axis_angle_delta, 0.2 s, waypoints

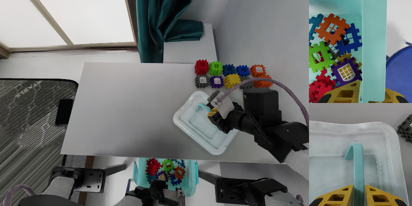R 264 -189 96, 44 39 -81, 75 -66 9, 11. L -32 -25 -79, 5 -36 -93, -100 -2 -4, 3. Camera 95 5 613, 36 5 -93, 6 -100 -3

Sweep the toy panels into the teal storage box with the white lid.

right position: -0.3 -5.6 -0.6; rotation: 0.05 0.01 -1.00 13.8; gripper: 0.0
left position: 0.0 0.0 0.0; gripper: 0.0
